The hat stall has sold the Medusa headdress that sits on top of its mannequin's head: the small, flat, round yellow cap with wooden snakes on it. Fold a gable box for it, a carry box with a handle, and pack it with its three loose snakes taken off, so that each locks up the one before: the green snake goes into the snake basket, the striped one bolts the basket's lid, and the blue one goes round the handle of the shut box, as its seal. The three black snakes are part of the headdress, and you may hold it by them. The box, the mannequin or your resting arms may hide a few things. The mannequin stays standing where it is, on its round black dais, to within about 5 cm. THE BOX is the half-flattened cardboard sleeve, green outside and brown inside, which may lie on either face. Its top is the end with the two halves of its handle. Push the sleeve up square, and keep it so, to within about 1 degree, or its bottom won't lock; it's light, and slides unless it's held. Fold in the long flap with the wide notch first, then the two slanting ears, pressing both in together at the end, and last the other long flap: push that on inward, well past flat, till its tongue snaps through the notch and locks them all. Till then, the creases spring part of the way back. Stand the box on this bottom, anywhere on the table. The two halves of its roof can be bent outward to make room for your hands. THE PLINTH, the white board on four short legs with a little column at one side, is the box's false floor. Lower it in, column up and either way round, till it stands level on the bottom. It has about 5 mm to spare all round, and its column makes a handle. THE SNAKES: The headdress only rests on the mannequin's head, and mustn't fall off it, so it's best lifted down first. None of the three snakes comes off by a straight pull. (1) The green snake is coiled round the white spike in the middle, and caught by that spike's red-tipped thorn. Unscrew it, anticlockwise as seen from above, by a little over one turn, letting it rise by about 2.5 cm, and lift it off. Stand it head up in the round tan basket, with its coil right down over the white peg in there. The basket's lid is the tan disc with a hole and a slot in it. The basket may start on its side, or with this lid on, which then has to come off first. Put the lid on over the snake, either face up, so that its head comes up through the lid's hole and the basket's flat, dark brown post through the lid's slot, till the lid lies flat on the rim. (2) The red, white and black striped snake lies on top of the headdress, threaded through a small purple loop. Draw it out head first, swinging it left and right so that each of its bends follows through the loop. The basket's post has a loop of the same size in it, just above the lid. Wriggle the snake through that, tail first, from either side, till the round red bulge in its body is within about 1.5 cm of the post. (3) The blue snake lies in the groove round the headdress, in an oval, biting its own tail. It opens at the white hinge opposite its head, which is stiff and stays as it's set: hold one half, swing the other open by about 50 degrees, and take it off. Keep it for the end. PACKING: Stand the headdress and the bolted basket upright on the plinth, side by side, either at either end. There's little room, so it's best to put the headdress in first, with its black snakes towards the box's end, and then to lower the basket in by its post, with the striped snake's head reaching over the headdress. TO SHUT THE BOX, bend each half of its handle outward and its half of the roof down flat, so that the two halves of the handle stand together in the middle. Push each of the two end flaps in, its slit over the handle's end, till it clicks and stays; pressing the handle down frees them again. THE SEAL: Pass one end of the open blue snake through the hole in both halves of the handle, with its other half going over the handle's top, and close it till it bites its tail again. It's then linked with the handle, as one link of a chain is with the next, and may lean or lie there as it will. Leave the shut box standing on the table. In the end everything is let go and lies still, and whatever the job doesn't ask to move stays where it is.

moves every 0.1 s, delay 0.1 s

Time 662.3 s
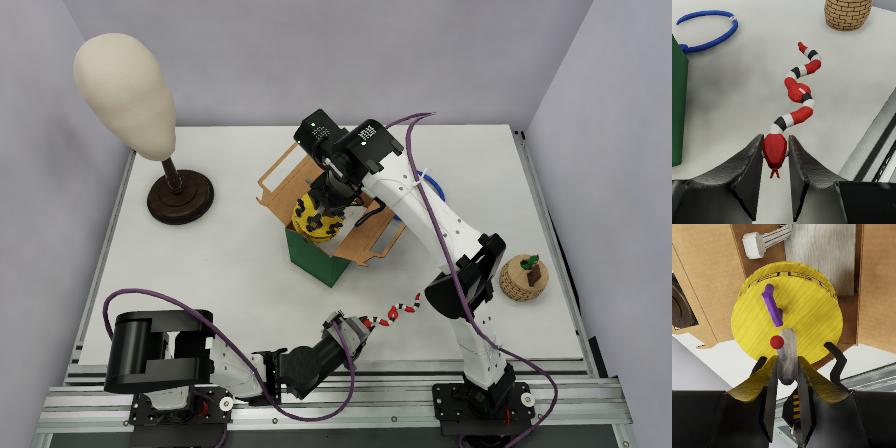C558 R496679371492592538569532435016 L520710325574508566566506425021

R502498500
R502498500
R502498500
R502498500
R502498500
R502498500
R502498500
R502499500
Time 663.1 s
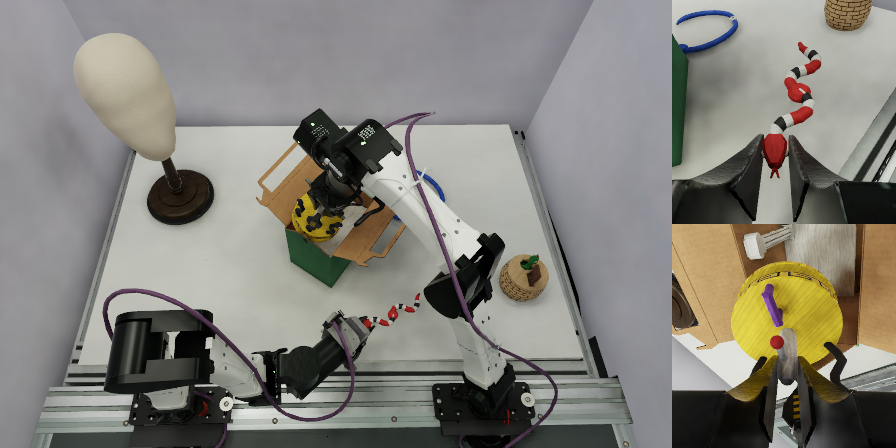C558 R496679371492592538569532435016 L520710325574508566566506425021

hold
hold
hold
R500504499
R500506500498499498490
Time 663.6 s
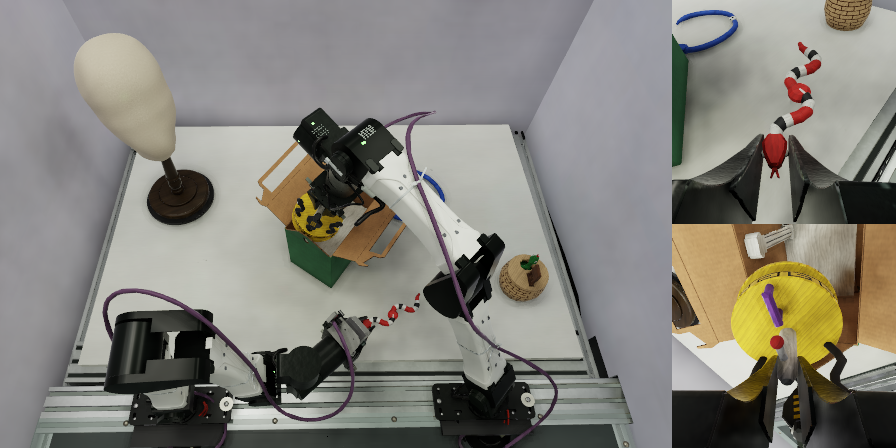C558 R496678371492592538569532435016 L520710325574508566566506425021

R499509500497499498490
R499511500497499497490
R499512500497499497490
R500511499497499498490
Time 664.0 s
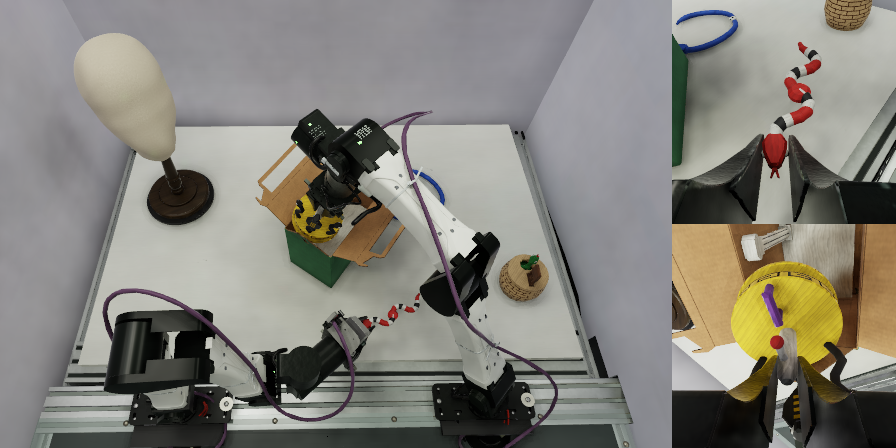C558 R496680371494593536570530435016 L520710325574508566566506425021

R501511499497500498490
R501511499496500498490
R500514499496500497490
R500517499495500496490
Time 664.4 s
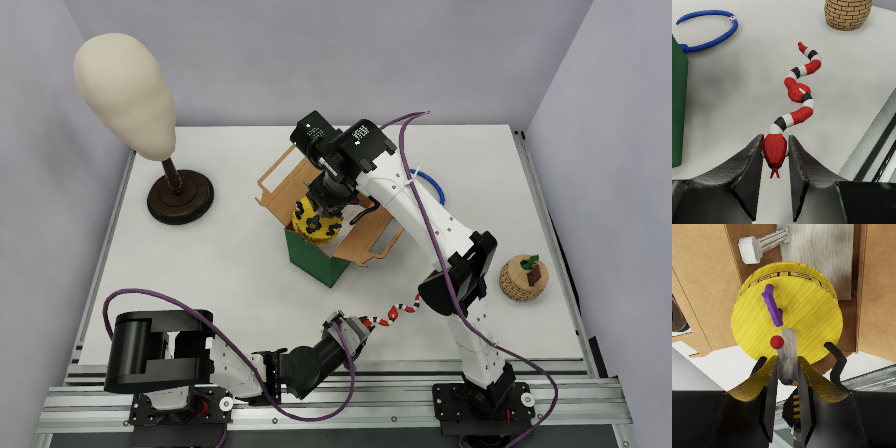C558 R496682371495593536571529435016 L520710325574508566566506425021

R500516499495500497490
R500512498496500498490
R500508499497500499490
R500509499
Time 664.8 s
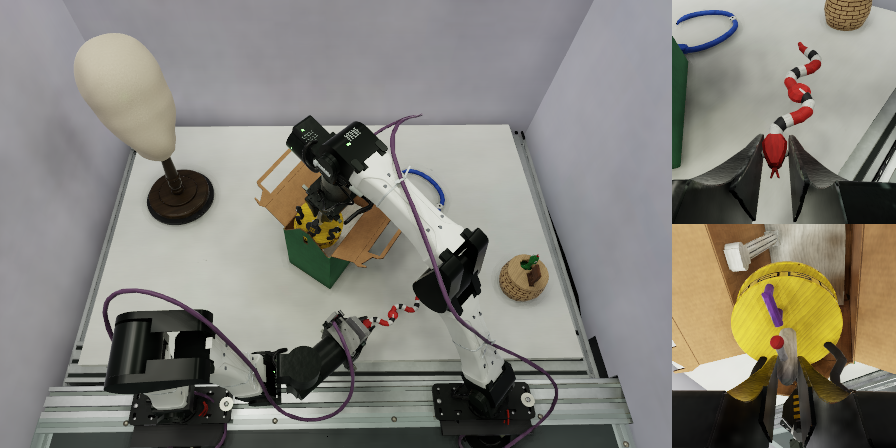C558 R496686372498595532571524434016 L520710325574508566566506425021

R499512500497500498490
R499513500497500498490
R499515500497500498490
R499514500497500498490
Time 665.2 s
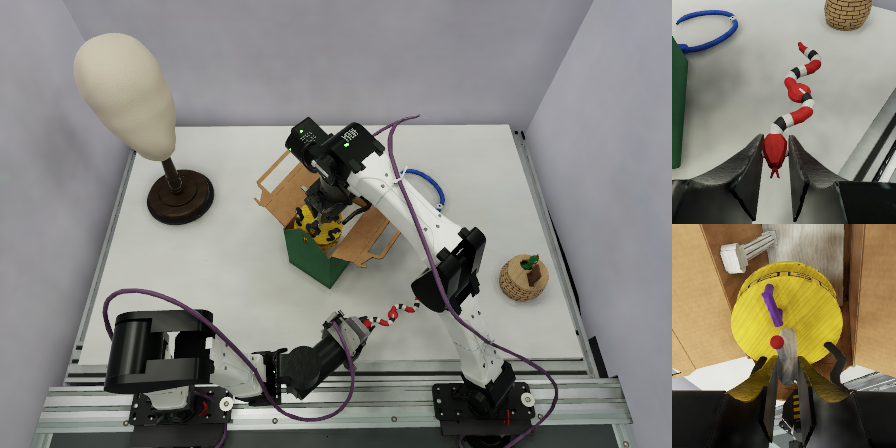C558 R496688372499595531572522434016 L520710325574508566566506425021

R499513500497500498490
R499514500497500498490
R499516501497500498490
R499515500497500498490
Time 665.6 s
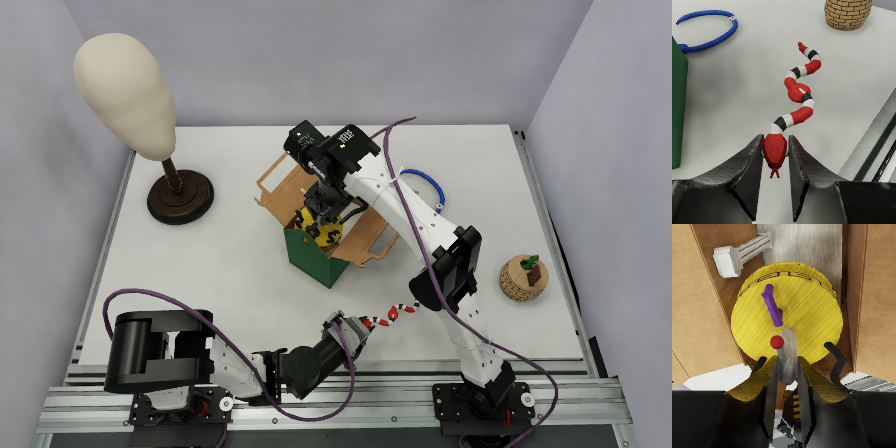C558 R495690372501596530572520434016 L520710325574508566566506425021

R499515500497500498490
R499516500497500498490
R499518500496500498490
R499518500497500498490
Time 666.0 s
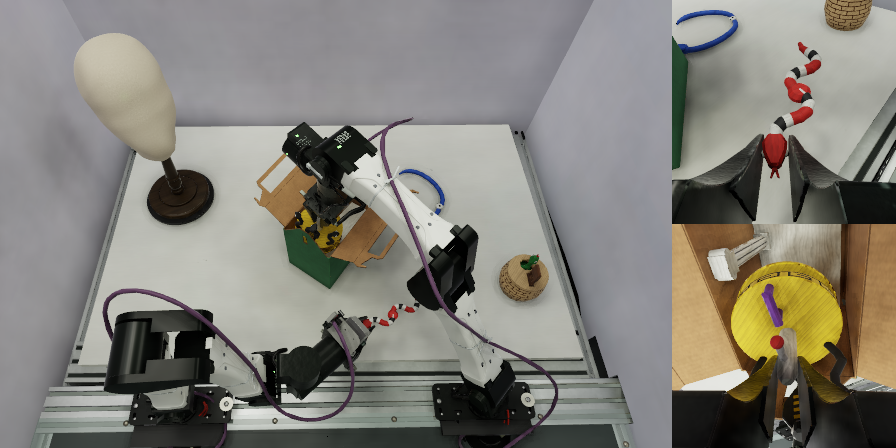C558 R495692372502596528572518434016 L520710325574508566566506425021

R500518500497500498490
R500518500497500498490
R500516501497500498490
R499516502497500498490
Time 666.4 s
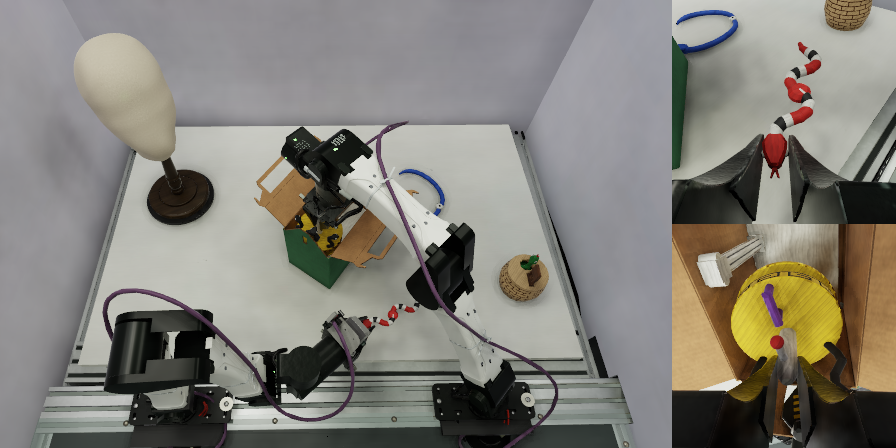C558 R495695372503596527573516433016 L520710325574508566566506425021

R499517502496500497490
R499516502496500497490
R499513502497501498490
R501509500
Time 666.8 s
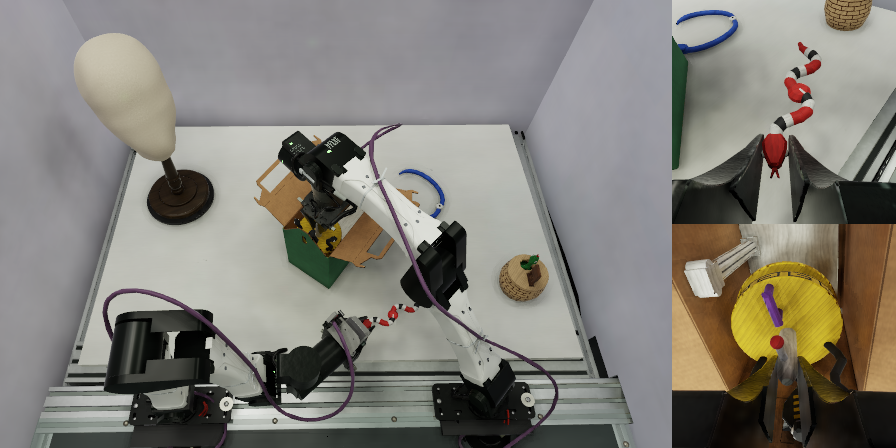C558 R494700373506597524573512433016 L520710325574508566566506425021

R501507500
R501508500498501499490
R501510501
R501512501497501498490
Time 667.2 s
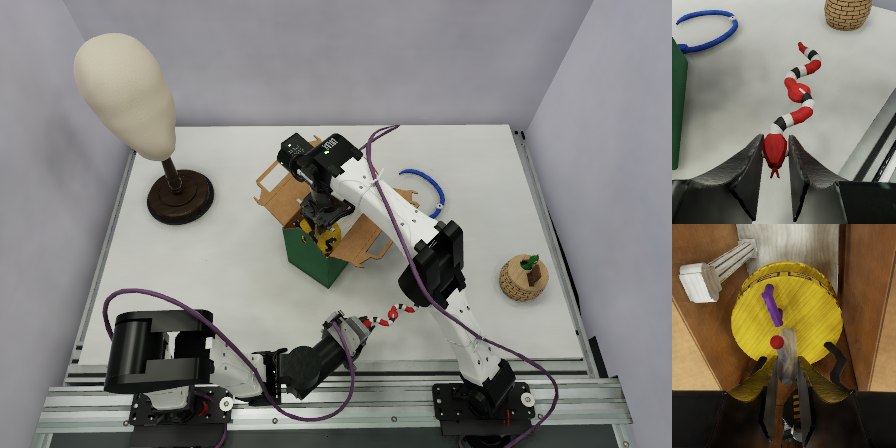C558 R494702373507597524574511433016 L520710325574508566566506425021

R501514501497501498490
R501514501497501498490
R502512501497501498490
R502510501497501499490
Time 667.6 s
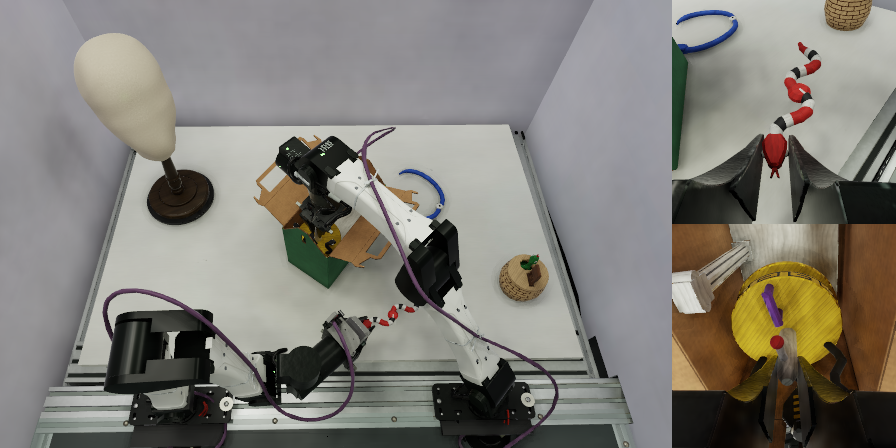C558 R494705373508597522574508433016 L520710325574508566566506425021

R502511501497501498490
R502511501
R502510501
R503510501498501499490
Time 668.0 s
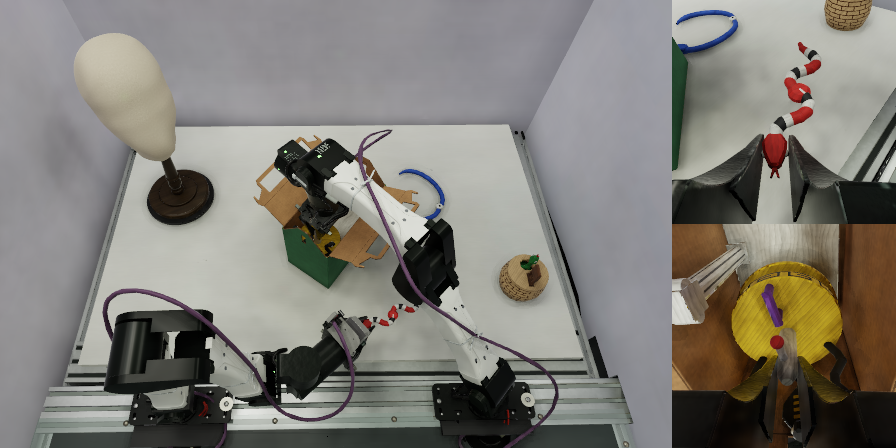C558 R493708374510597520574506433016 L520710325574508566566506425021

R504512501497501498490
R504513501497501498490
R504516501496501497490
R504516501496501497490
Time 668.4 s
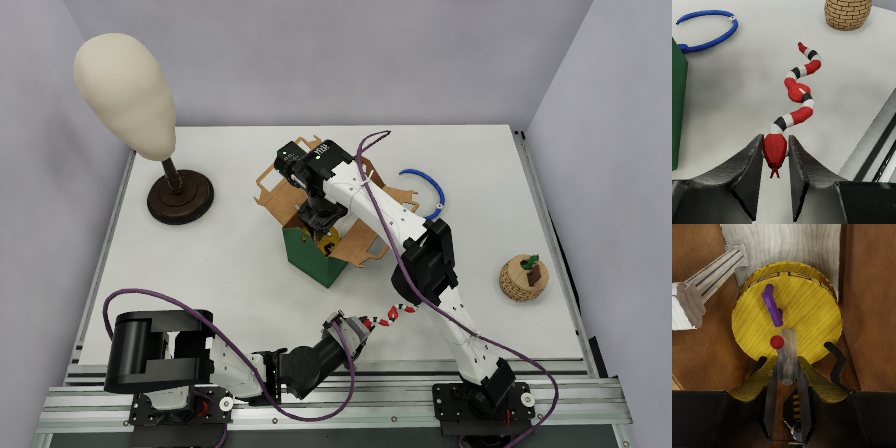C558 R493710374511598519574505433016 L520710325574508566566506425021

R504515501497501497490
R504511501497501498490
R504508501
R504509501498501499490
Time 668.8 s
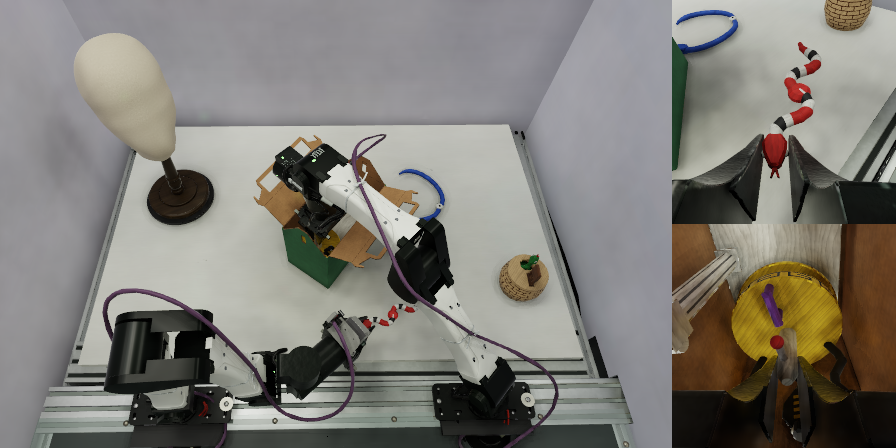C558 R493714374513598517574502433016 L520710325574508566566506425021

R504511501498501498490
R505513500497501498490
R506513500497501498490
R500500500500500500490
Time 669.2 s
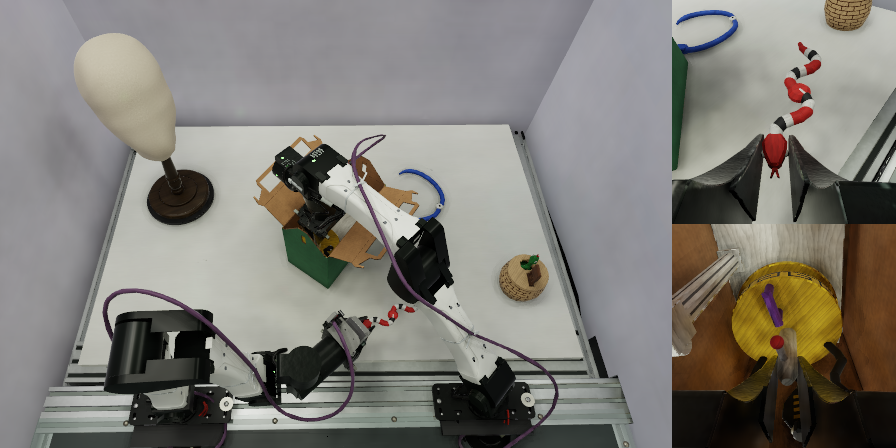C558 R493714374512598517574503433016 L520710325574508566566506425021

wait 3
R500501500500500500515
R500501500500500500515
R500500500500500500515
hold
hold
